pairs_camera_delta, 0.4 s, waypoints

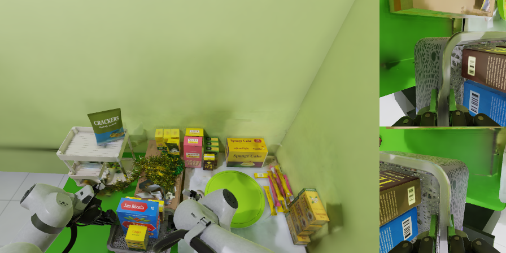R -76 423 822, -61 57 55, 79 46 40, 15. L -306 399 824, 59 55 59, 81 -42 -41, 16. Camera 1073, 1 -70 -71

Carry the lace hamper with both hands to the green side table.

R: position x=-11 y=+28 z=+52 rotation rx=+2.4 ry=+0.2 rz=-0.4 grip=-15 | L: position x=-10 y=+50 z=+50 rotation rx=-0.8 ry=+2.2 rz=+0.7 grip=-15
